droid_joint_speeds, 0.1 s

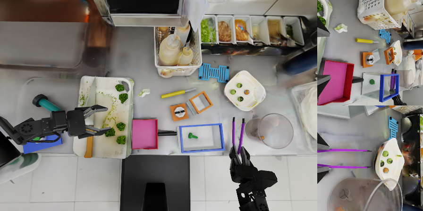R joints -108 -159 168 -136 -28 8 -14, 200 -340 52, 81 -11 -58, -12 -99 2, 27. L joints -74 85 -112 -122 48 -4 -28, 321 174 150, 18 -83 -53, -98 -21 0, 62. Camera 293 -6 707, 14 -1 -99, 0 -100 1

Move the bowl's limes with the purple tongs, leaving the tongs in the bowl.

[0.07, 0.10, -0.08, -0.08, 0.03, 0.06, 0.01, 0.76, 0.00, -0.12, 0.01, -0.11, 0.04, 0.13, 0.17, 0.41]
